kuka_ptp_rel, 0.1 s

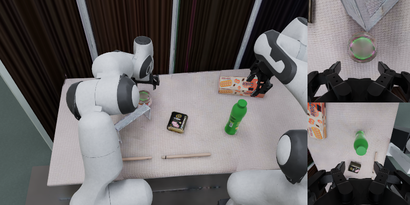R joints -4 -22 -12 -134 11 109 27, 413 -321 344, 1 26 -97, -100 1 0, 66. L joints 7 34 -21 -104 17 135 122, 639 107 98, 2 -1 -100, 18 98 -1, 85. Camera -263 142 1229, 58 -5 -81, -9 -100 0

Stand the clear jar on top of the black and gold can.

L: PTP_REL {A1 0.11, A2 0.31, A3 0.00, A4 0.46, A5 0.03, A6 -0.31, A7 0.49}
L: GRIP(85.0)
